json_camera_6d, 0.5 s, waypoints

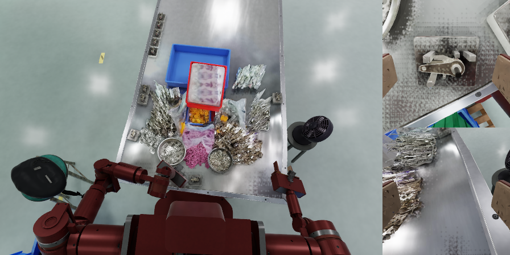R 448 191 1089, 6 -69 72, 93 31 22, 74. L -72 236 1107, 12 25 96, 76 60 -24, 74. Camera 1167, -1 -37 -93
{"right": {"position": [0.448, 0.191, 1.089], "rotation": [0.371, -0.650, -0.663, 0.927, 0.308, 0.215], "gripper": 0.074}, "left": {"position": [-0.072, 0.236, 1.107], "rotation": [0.639, -0.760, 0.117, 0.760, 0.602, -0.244], "gripper": 0.074}}

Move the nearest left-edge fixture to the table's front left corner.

{"right": {"position": [0.449, 0.189, 1.087], "rotation": [0.371, -0.650, -0.663, 0.926, 0.309, 0.216], "gripper": 0.074}, "left": {"position": [-0.072, 0.211, 1.048], "rotation": [0.636, -0.763, 0.115, 0.762, 0.598, -0.250], "gripper": 0.074}}
